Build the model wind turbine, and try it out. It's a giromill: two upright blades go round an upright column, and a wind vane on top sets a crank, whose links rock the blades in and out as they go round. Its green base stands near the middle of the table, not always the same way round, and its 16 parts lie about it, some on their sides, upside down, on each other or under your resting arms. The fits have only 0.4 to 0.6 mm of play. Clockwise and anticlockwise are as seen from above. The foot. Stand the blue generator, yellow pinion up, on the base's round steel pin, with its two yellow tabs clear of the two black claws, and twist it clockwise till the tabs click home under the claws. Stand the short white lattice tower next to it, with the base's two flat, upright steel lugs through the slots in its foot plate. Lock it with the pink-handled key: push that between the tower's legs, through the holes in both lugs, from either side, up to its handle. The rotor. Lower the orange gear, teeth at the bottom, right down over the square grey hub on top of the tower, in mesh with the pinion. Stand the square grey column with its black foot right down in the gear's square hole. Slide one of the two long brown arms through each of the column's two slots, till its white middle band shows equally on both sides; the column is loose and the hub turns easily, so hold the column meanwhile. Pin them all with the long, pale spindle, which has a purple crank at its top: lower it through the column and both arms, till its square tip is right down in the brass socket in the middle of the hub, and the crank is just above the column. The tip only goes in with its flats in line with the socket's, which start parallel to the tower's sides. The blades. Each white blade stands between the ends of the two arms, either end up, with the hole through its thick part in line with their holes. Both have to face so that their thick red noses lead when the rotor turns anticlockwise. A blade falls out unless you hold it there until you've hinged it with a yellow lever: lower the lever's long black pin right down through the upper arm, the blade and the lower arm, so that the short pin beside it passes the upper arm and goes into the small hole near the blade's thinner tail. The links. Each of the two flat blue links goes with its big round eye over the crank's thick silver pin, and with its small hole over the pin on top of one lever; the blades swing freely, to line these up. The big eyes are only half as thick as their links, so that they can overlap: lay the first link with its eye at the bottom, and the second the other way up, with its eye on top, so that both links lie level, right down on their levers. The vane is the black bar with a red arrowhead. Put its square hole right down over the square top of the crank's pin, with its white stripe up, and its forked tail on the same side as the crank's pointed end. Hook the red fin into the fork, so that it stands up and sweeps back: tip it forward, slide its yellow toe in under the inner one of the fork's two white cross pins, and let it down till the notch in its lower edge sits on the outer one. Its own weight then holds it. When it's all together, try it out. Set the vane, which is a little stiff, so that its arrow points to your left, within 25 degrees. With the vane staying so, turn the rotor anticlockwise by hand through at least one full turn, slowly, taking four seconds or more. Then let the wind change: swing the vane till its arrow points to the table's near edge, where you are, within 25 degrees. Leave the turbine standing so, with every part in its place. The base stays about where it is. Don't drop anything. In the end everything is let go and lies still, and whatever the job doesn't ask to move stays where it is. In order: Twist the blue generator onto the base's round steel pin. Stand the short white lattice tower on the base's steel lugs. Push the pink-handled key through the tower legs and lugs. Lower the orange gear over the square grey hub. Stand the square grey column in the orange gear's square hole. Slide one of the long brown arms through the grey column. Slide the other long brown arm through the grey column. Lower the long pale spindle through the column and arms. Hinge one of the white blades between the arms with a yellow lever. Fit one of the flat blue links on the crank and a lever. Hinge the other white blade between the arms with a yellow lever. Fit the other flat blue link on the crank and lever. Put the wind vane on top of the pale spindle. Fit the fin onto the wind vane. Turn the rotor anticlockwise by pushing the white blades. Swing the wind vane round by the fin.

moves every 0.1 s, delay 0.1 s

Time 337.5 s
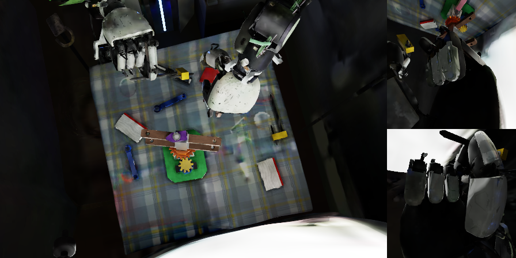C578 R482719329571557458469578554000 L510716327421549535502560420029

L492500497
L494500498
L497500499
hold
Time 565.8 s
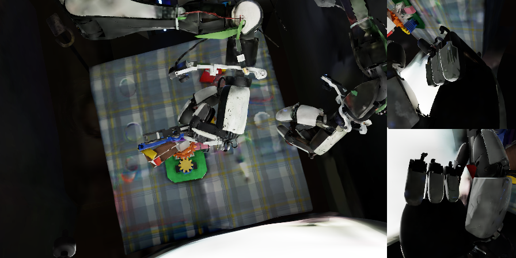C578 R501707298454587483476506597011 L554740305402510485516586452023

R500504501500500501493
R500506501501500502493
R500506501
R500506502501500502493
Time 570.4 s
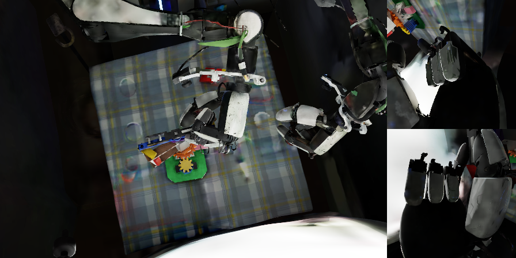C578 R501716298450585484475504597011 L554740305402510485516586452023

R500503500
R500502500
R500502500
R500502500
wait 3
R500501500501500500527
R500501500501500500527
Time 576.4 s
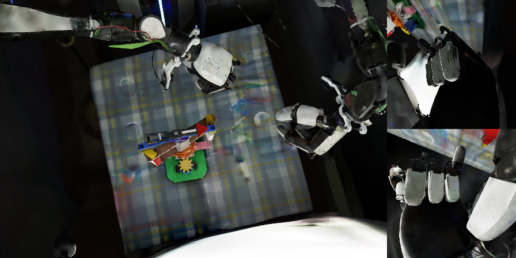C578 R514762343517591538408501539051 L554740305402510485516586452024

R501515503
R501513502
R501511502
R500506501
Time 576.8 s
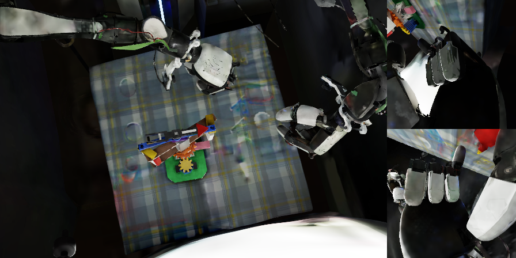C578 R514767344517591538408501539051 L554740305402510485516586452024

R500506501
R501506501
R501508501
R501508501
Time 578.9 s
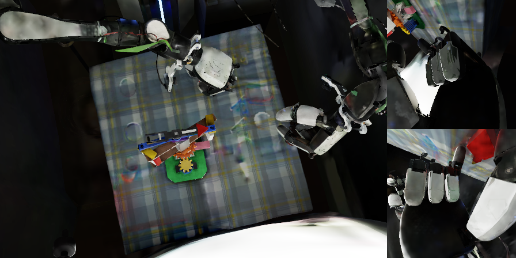C578 R515773344517591538408501538052 L554740305402510485516586452024

hold
R500500500500500500492
R500501500500500500492
hold
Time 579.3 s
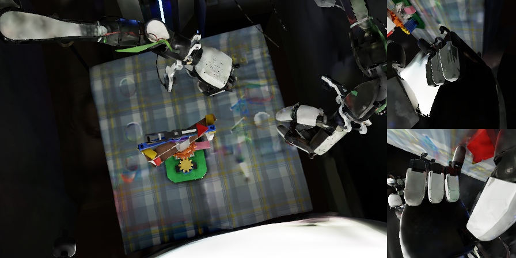C578 R515773344517591538408501538051 L554740305402510485516586452024

hold
hold
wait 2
R501500500500500500489
R501500500500500500489
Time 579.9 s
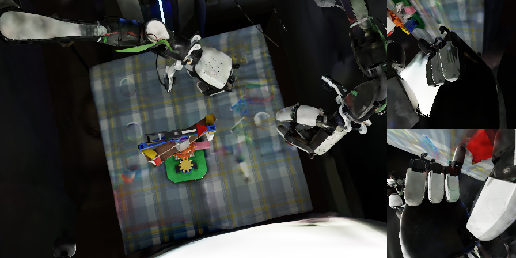C578 R515773344517591538408501539047 L554740305402510485516586452024

R501500500499500500492
hold
hold
hold
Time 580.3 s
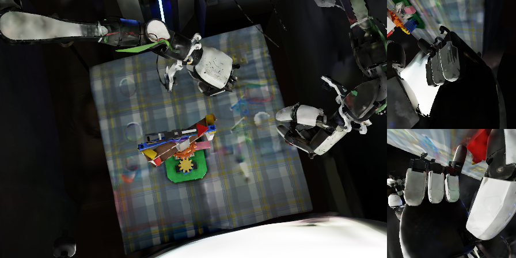C578 R515773344517591538408501538039 L554740305402510485516586452024

hold
R500503501500500500494
R500504502500500500494
R500504502
R501503502
R500503502
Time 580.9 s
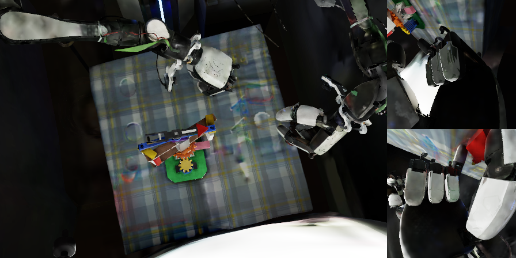C578 R515773344517591537408501539035 L554740305402510485516586452024

R500503502
R500502501501499500494
R500501501501499500494
R500501500500500500495
hold
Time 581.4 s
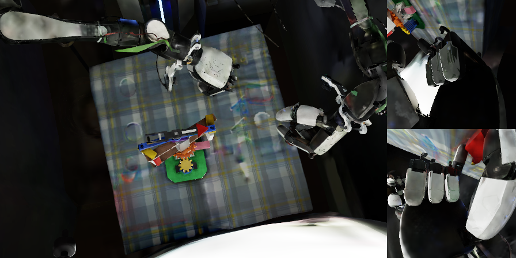C578 R515773344517591538408502538032 L554740305402510485516586452024

hold
hold
R500502501500500500490
R500502501500500500490
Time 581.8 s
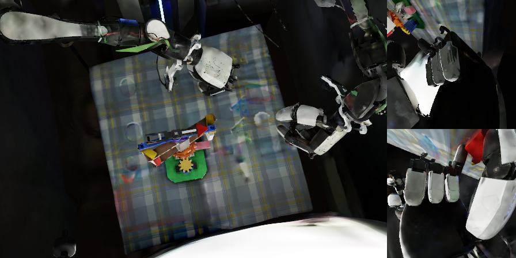C578 R515773345517591537408502538032 L554740305402510485516586452024

R500502501501500500491
R500502501
hold
R499501500
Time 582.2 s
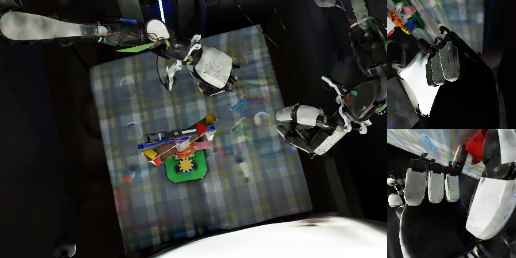C578 R515773344517591538408502538032 L554740305402510485516586452024

R499500500
hold
hold
hold
R500501500
R500500500
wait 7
R500489500
R500478500
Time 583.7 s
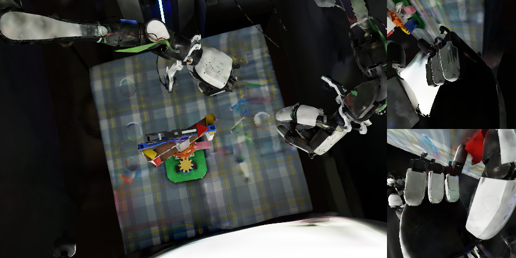C578 R515773345516591538408500538032 L554740305402510485516586452024

R502470501
R502466498
R501478498
R501490498
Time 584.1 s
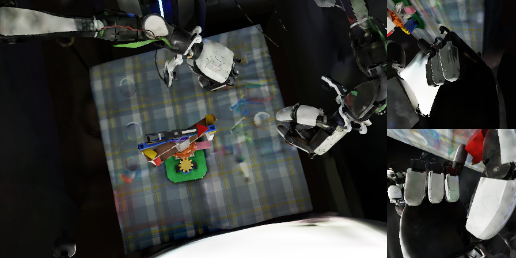C578 R515763346517590539407501537032 L554740305402510485516586452024

R500497498
R500498499
R500498498
R500498498
R500498499
hold
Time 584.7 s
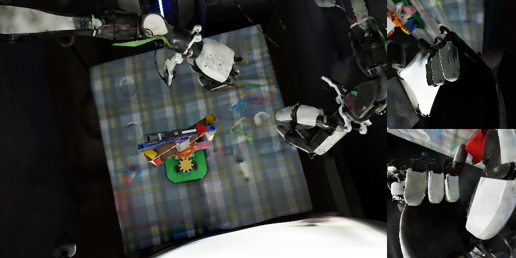C578 R515763345517590539408501538032 L554740305402510485516586452024

hold
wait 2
R494494488493496498490
R487488477486492496490
R478484471483490497490
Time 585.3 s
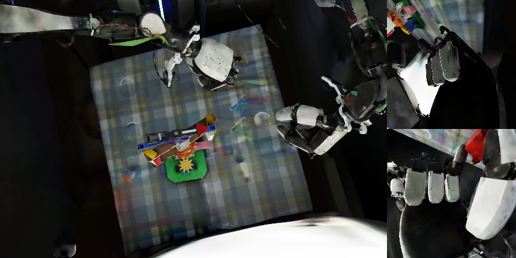C578 R515761343518592534406505534032 L554740305402510485516586452024

R473483470482490499490
R471481473483491501490
R470479474483491502490
R470476476484491502490
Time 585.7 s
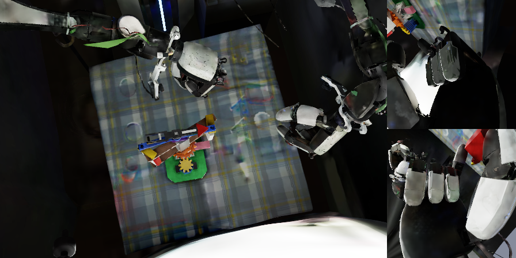C578 R504754332515598512402513516032 L554740305402510485516586452024

R469473476482491502490
R470469476481493502490
R471466477481493502490
R473463479481494500490
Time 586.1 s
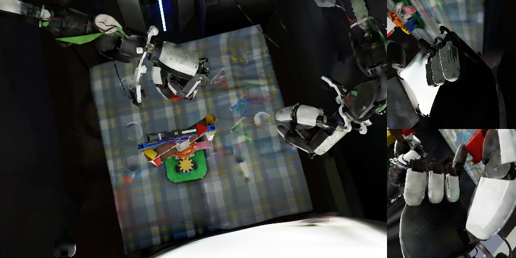C578 R494742324511599488401511500032 L554740305402510485516586452024

R475461480482495498490
R478461484484497497490
R479461485485498496490
R483460485483498497490
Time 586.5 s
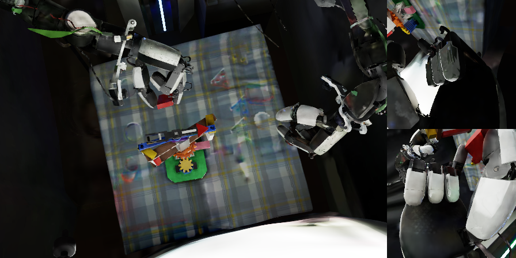C578 R487726316514591462401511489032 L554740305402510485516586452024

R484461485483499497490
R486462483481499498490
R487464483482499498490
R489468483482499499490
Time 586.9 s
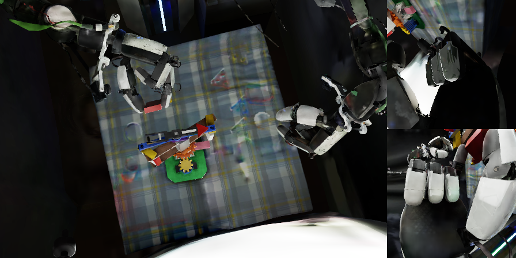C578 R482712310518578440402510484032 L554740305402510485516586452024

R489471482482500501490
R490478481483501503490
R491480480481500505490
R494488482485500506490
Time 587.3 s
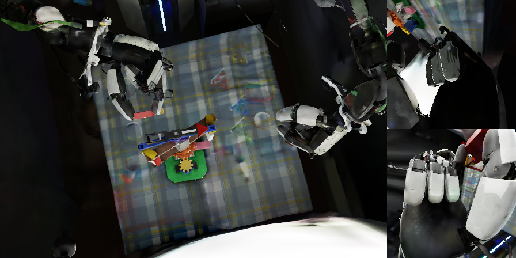C578 R479702304516560422402501481032 L554740305402510485516586452024

R496493485488500506490
R498495488490500506490
R500498493494500504490
R501499493494499504490
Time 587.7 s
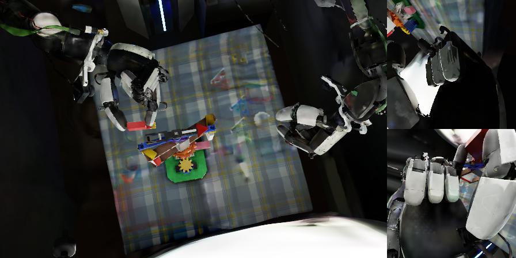C578 R477699299511550414402492482032 L554740305402510485516586452024

R501500493494499504490
R501502492494500505490
R501502492494500506490
R501501493494499505490
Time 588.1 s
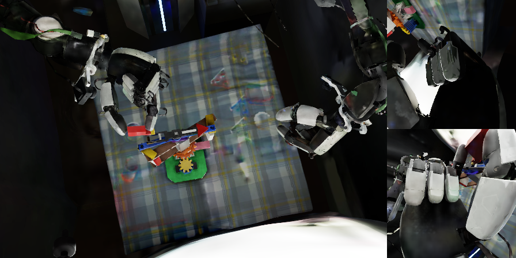C578 R477699296509543410403484483032 L554740305402510485516586452024

R501500495496499502490
R500502498
R500502499
hold
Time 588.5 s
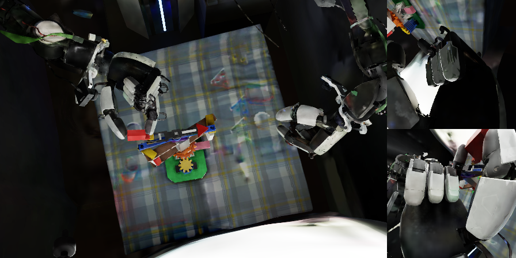C578 R477699295509540409403482483032 L554740305402510485516586452024

hold
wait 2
R501502501501499500490
R501503501502498500490
R500503501503497499490
